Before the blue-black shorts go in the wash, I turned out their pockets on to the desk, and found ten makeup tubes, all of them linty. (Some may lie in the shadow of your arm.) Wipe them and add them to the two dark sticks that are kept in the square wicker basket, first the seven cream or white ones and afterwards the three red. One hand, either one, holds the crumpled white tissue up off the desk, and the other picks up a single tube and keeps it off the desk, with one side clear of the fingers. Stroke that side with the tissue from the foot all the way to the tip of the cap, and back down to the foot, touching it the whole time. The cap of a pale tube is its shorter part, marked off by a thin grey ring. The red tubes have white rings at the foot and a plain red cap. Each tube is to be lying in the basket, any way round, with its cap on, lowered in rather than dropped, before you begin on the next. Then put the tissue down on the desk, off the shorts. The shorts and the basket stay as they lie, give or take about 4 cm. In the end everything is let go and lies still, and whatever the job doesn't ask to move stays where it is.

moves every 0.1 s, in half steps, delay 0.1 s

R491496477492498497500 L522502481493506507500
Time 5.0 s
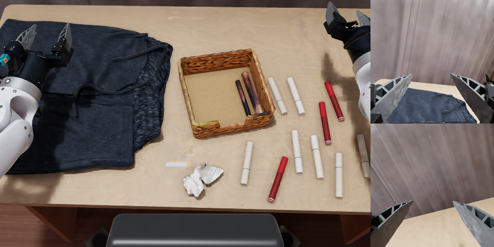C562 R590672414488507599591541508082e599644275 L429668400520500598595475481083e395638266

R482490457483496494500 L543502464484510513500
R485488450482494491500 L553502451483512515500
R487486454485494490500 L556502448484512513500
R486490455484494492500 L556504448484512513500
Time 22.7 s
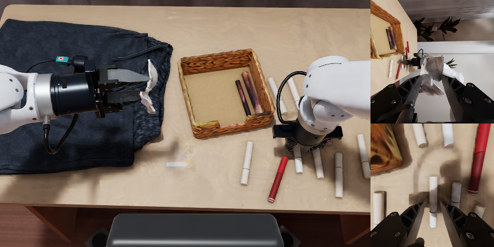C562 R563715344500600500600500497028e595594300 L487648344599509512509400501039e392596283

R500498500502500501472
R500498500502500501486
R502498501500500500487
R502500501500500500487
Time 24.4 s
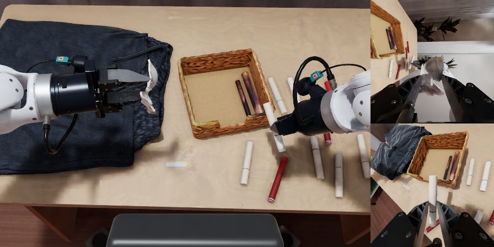C562 R545688345454585527583531546014e614591275 L487648344599509512509400501039e392596283

R448470499518478524490
R449472498519478522490
R450472500519478522490
R448472499517478521490
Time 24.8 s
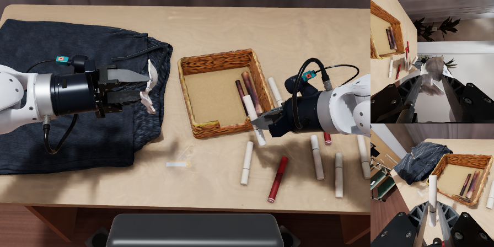C562 R534681345435570529568536564014e615593274 L487648344599509512509400501039e392596283

R447474501518478519490
R448474499520478520490
R451476499519476522490
R456480498517476521490 L512500500
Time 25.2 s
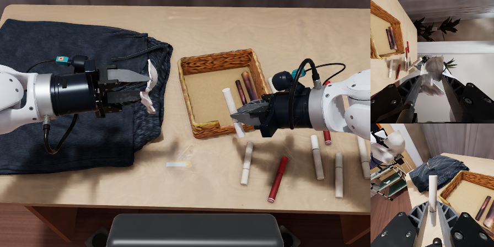C562 R522673345418552526547535581014e613595279 L487648344599509512509400501039e392596283

R458484499520478520490 L522502503
R462486499520478520490 L529502500
R466488497517476521490 L527502499
R469490499517476521490 L524502499
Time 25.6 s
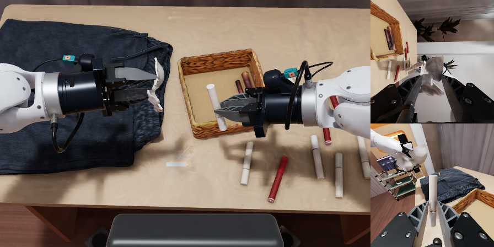C562 R513668345408534517528528592014e609598285 L490648345599509513509400501039e393596285

R472492499520476520490 L524502499
R484500499510488511490e486526517 L516502498
R484500499510488511490e485530516 L514502497
R484494499515482517490 L516502498
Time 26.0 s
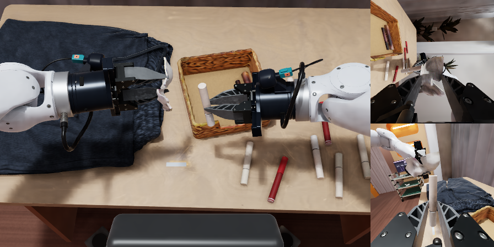C562 R509665345402520508512519597014e605603291 L494648345599509513509400501039e395596287

R487500498511486512490 L514500497
R487500498510488511490 L511500498
R487494498512484515490 L510502499
R486498500513486513490 L511502498
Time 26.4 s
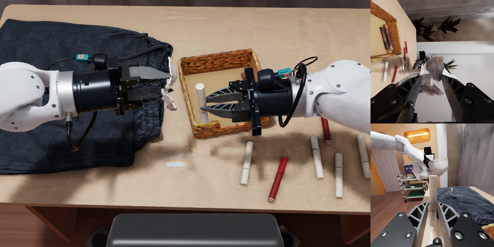C562 R507663345400510498499510599014e601608295 L496648346599509513509400501039e395596288

R486500500513486513490 L511502498
R484496499512484515490 L513500499
R487500501508490510490 L508500498
R493504500 L505502496
